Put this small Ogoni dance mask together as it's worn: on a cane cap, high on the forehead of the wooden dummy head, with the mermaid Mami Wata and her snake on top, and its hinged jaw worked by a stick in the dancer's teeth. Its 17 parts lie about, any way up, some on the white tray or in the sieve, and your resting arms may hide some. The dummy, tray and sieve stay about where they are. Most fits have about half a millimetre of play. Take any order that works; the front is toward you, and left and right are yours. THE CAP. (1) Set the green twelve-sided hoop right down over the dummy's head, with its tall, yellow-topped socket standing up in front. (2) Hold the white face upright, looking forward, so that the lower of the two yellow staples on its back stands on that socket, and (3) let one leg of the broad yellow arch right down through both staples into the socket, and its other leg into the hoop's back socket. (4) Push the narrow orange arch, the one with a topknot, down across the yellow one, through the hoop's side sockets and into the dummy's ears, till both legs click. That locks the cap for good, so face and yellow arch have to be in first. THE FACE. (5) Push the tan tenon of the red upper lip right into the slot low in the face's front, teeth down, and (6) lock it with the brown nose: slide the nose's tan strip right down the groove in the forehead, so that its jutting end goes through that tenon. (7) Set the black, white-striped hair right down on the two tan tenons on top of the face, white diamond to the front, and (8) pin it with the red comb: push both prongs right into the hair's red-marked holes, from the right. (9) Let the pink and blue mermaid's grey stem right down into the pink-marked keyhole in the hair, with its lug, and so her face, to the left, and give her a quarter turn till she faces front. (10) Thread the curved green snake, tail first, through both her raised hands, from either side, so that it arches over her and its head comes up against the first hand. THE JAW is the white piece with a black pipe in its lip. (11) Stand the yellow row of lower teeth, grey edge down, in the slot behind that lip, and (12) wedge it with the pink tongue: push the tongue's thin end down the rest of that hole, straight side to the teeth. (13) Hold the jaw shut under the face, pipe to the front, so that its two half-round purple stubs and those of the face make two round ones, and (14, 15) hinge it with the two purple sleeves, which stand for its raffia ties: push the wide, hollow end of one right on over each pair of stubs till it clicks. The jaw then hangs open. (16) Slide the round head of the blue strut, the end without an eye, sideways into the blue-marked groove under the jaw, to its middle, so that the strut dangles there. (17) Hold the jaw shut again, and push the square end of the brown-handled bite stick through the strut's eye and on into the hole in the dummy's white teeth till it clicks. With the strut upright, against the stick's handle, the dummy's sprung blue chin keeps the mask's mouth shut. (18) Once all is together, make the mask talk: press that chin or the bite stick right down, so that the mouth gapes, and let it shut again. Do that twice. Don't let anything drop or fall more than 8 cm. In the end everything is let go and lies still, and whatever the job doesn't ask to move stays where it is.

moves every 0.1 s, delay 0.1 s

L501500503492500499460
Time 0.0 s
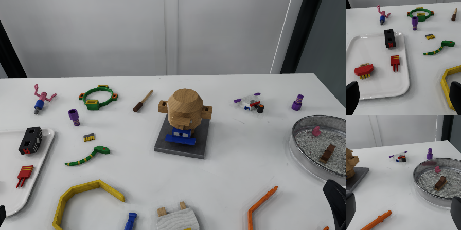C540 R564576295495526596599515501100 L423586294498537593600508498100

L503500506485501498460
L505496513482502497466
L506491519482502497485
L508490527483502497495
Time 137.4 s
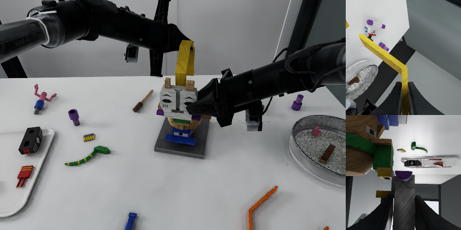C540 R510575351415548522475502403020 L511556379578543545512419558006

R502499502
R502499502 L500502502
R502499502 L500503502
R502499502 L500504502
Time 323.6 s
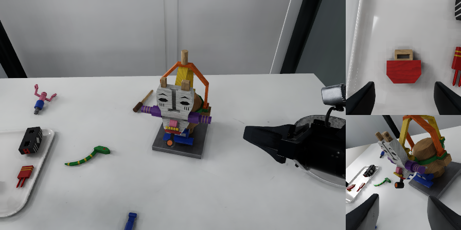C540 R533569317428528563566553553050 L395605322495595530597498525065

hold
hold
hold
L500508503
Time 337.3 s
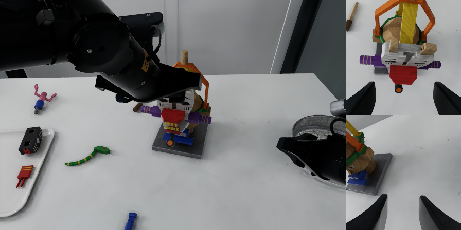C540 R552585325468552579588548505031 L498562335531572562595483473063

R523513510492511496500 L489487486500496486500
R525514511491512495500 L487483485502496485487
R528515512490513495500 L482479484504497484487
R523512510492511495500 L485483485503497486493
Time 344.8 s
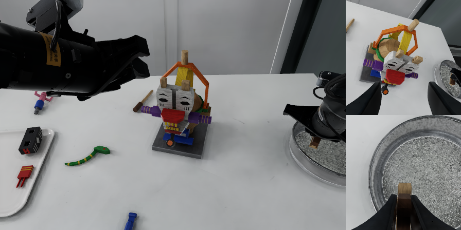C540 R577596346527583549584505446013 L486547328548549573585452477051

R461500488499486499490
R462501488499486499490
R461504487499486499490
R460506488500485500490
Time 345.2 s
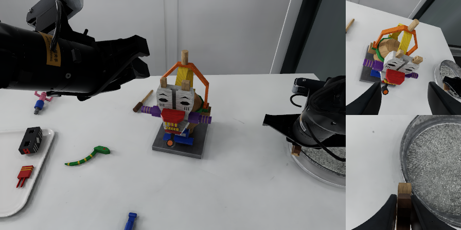C540 R562597340519584551592503461013 L486547328548549573585452477051

R461507488500485500490
R462510488500486501490
R462513487499486502490
R465514487499487502490
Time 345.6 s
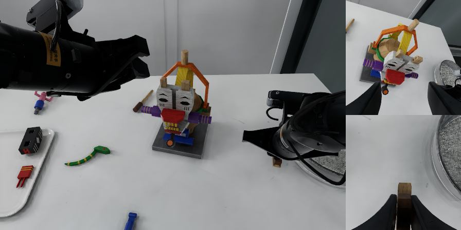C540 R550601334511584552597502477013 L486547328548549573585452477051

R476510492499492502490
R484514494498494501490
R488517495497496500490
R489519494496496500490
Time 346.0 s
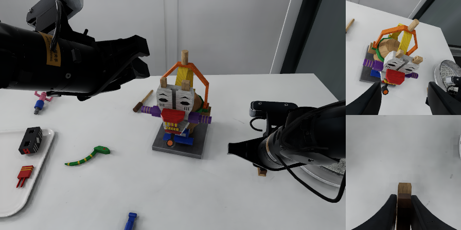C540 R544605332505585552599503485013 L486547328548549573585452477051

R490517494497496500490
R492514496498497501490
R495512497
R497512498
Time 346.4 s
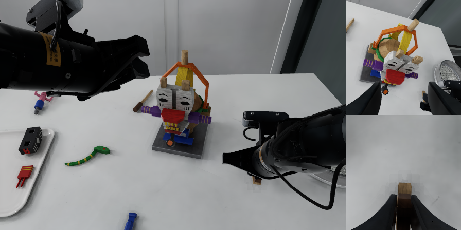C540 R542609330504587550599503488013 L486547328548549573585452477051

R498511499
R498511499
R498511499
R499509499
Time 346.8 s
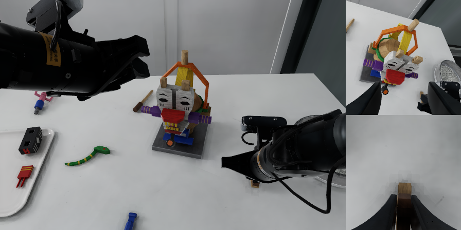C540 R541612330503587550599503488013 L486547328548549573585452477051

R499506499
R499504499
R499503499
R499503499
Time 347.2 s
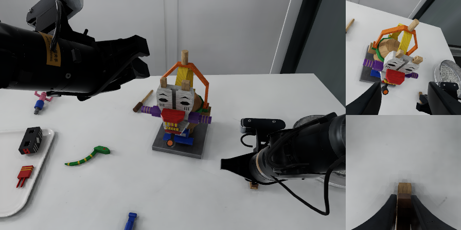C540 R541613330503587550599503488013 L486547328548549573585452477051

R499503498
R499502499
R500501499499500500517
R500501499499500499517
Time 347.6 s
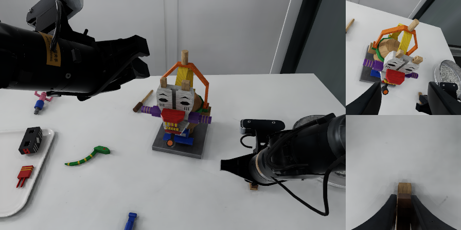C540 R541613330503587550599503488014 L486547328548549573585452477051

R500500500500500500513
hold
hold
hold
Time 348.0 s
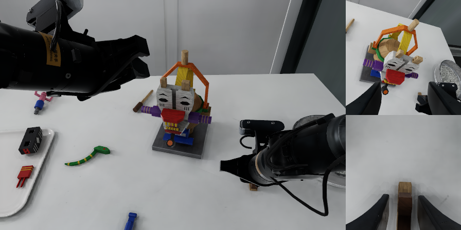C540 R541614330503587549599503488028 L486547328548549573585452477051

hold
hold
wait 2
R499491495
R499483489
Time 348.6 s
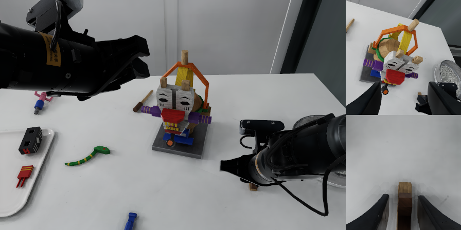C540 R541613330503587549599503489028 L486547328548549573585452477051

R498472483 L501501500503504506479
R500465478501502501500 L502501500507507511479
R501473482 L502501500507507511490
R500471485501502502500 L503502501507507512500
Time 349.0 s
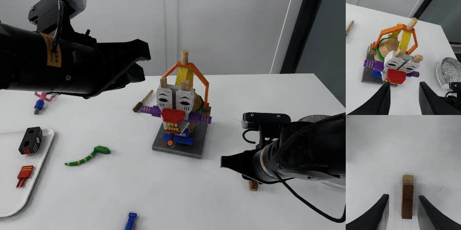C540 R539603325501586551599506488028 L487547327548549573586458471030

R498466486503502504500 L503504501507508513500
R496459486504502506500 L504505501507509514500
R496470491503502505500 L504504502505507511500
R495468494504501506500 L505505502505507511500
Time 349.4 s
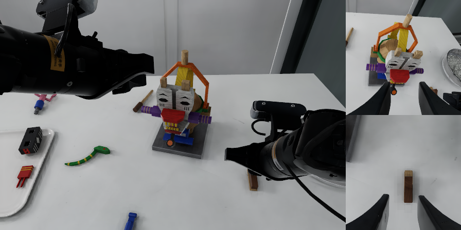C540 R539594321499584554599510487028 L487548327548550572587469462030

R492463495505501508500 L506505502505508512500
R490454495507500510500 L508505502506509513500
R492466496505500507500 L506504502505507510500
R493466496504500507522 L507505502505507510500
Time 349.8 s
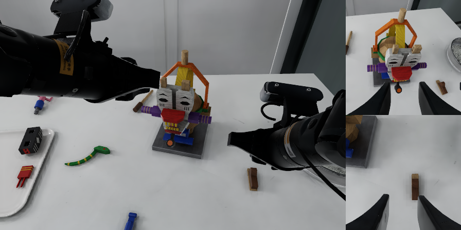C540 R537581320492580559597519487028 L489550326549553570586482453030

R492462495505499508522 L509506502506508511500
R490455495506498510511 L510508502506509513500
R492466496505498508500 L508505502505507510500
R492466496505498508500 L508506502505507510500
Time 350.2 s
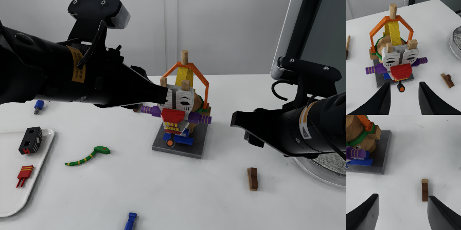C540 R534570319485576563595528489050 L491553326549555568583494445030

R492461495505498508500 L510507502505508511500
R490453495507497510500 L512509502506510513500
R492465496505498507500 L509507502504508510500
R492465495505497507500 L509507502504508510500
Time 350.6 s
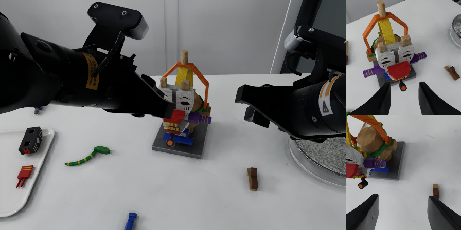C540 R532558318478570568593537492050 L494556325549557566578505438030

R492461494505496508500 L511508501505508511500
R491453493507495509500 L514510500505510512500
R493464495505496507500 L510508501504507509500
R494464495505497506500 L510508502504508510500
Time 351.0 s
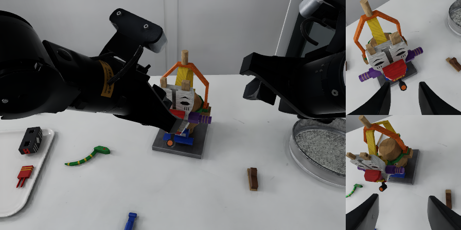C540 R530548317471565570590543498050 L497559325549560564572514432030

R494461494505496507500 L512509501505509511500
R493456493506496508500 L514511501506511513500
R493457493506494507500 L517514500507513515500
R494459493505494506500 L519517500507515517500
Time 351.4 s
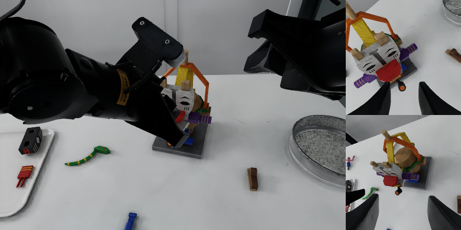C540 R528537315464559572587549503050 L500562324549562561562524426030

R496472495503496504500 L520518500508516518500
R498483496502497503500 L521518500508517519500
R500492497 L521518500508517519500
R500494497 L521518500508517519500
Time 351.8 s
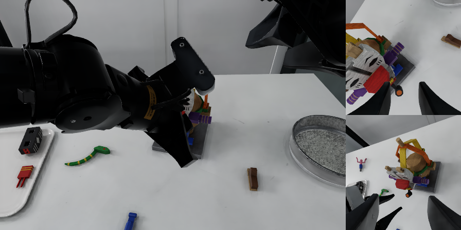C540 R527530314459556572585552508050 L506569323547567557542540418030

R499494497 L520519499508516519500
R500493498 L520518499508516519500
R500494498 L519518500509517519500
R500496499 L519518500509517518500
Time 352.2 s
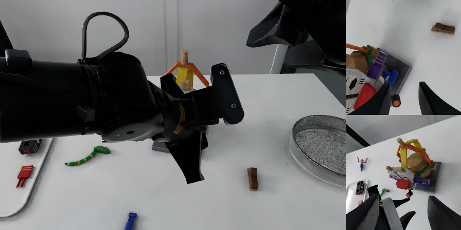C540 R527529314458556572585552509050 L513575322544573553516552416030

R500498499 L519517500509517518500
L519517500509517518500
L519517500509517519500
L518517500509517519500
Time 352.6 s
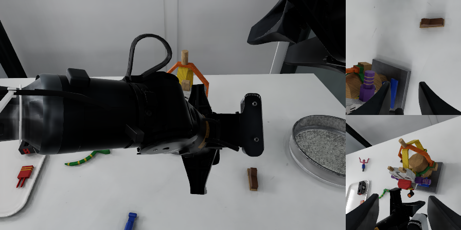C540 R527528314458555572584553509050 L519582321539577551486560421030

L517516501509516519500
L517516501509516518500
L516515501509517518500
L516515501509517519500
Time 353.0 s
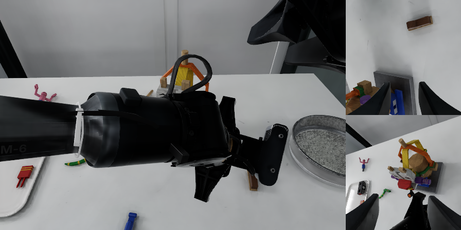C540 R527528314458555572584553509050 L524588320533580551460561431030

L516515501509517519500
L516515501509516519500
L515515501509516519500
L514514501509516519500
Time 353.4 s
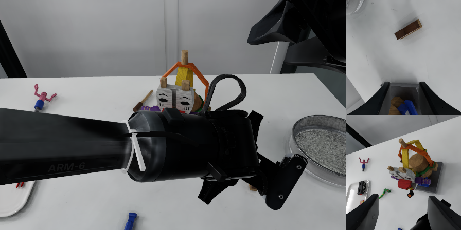C540 R527528314458555572584553509050 L529593320527581551436555446030

L514514501510517519500
L514513502510517519500
L514513502510516519500
L513512502509516519500
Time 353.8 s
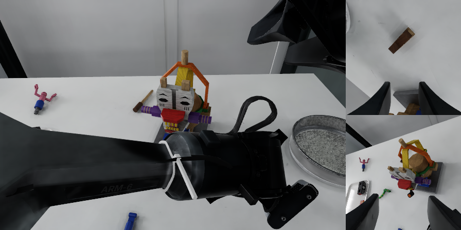C540 R527528314458555572584553509050 L534597320523581553420547463030

L513512502509516519500
L512511503510515520500
L511510503510515520500
L508509503509513518500
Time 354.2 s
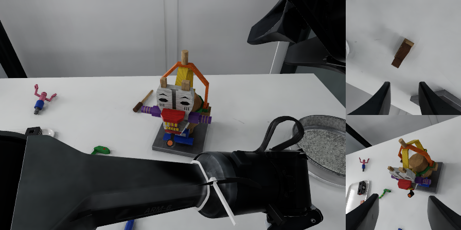C540 R527528314458555572584553509050 L539601320516580557406530485030

L506506503507510514500
L505505503507509513500
L505504503507510514500
L504504503507510514500
